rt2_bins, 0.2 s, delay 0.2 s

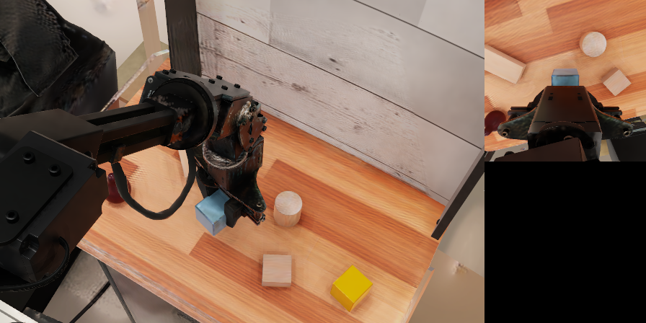R 268 4 59, -2 0 -100, -29 -96 1, 28. Camera 29 -154 631, 43 25 -86, 50 -86 0

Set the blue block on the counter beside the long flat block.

0 126 132 125 128 128 137 178
